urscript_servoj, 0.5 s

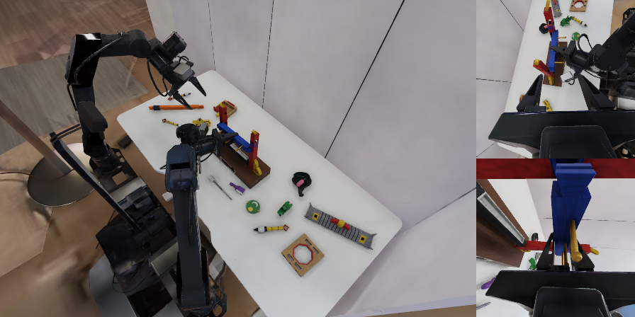R joints 56 141 -72 -55 -72 -77, 410 -7 170, 96 -28 -6, 7 0 100, 26. L joints -17 106 -97 45 -38 55, 349 124 301, 25 -70 -67, -97 -18 -17, 69. Camera 30 -471 900, 37 43 -82, 76 -65 0
servoj([0.9756, 2.4612, -1.2610, -0.9536, -1.2508, -1.3419]) # right
rq_move(186) # right
servoj([-0.2896, 1.8564, -1.6889, 0.7934, -0.6597, 0.9597]) # left
rq_move(72) # left

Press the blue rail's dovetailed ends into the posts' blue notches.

servoj([0.9867, 2.4743, -1.2700, -0.9664, -1.2792, -1.3536]) # right
rq_move(255) # right
rq_move(70) # left
